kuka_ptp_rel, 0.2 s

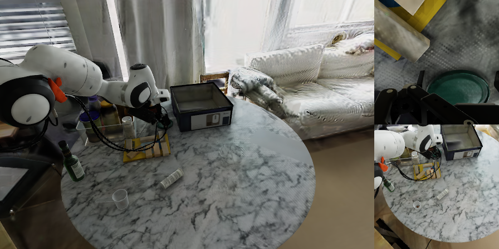R joints -3 61 11 -66 -15 140 11, 814 58 4, 20 0 -98, 0 100 0, 89. Camera 230 -571 602, 65 51 -57, 60 -80 -2

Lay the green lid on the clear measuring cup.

PTP_REL {A1 0.25, A2 1.71, A3 0.04, A4 3.04, A5 0.13, A6 -1.25, A7 -0.40}
GRIP(88.7)
